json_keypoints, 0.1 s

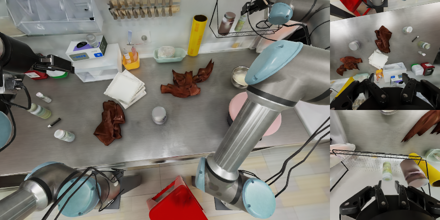R 905 -451 305, 62 12 -78, -19 98 0, 47. L 375 357 415, 47 -1 -88, 3 100 0, 88. Camera 77 10 746, 43 1 -90, 1 -100 0
{"right": {"points": [830.5, -465.0, 398.1, 911.2, -483.4, 305.0, 898.4, -417.7, 305.0]}, "left": {"points": [318.4, 358.2, 521.3, 376.8, 410.3, 415.6, 373.2, 302.7, 415.4]}}

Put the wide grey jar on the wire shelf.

{"right": {"points": [809.9, -467.8, 409.1, 890.6, -486.2, 315.9, 877.7, -420.4, 315.9]}}
